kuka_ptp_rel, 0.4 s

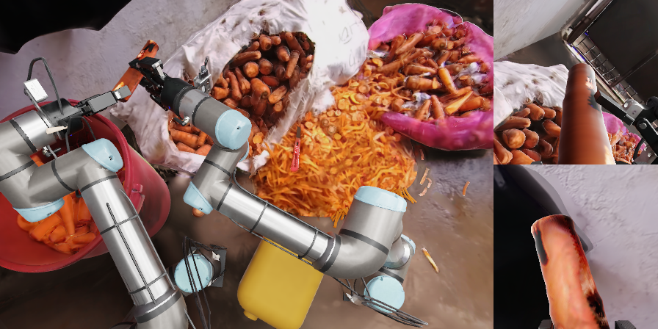R joints -22 -124 -50 -17 82 -73, 494 454 618, 49 85 -18, -32 -2 -95, 46. L joints 123 -101 90 -114 -153 -178, 434 481 621, 71 -60 -37, -21 -68 70, 62. Camera 128 146 1226, 25 3 -97, 10 -99 -1

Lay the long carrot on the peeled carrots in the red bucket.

R: PTP_REL {A1 0.17, A2 0.11, A3 -0.15, A4 0.04, A5 -0.15, A6 0.03}
R: GRIP(9.0)
L: GRIP(22.9)
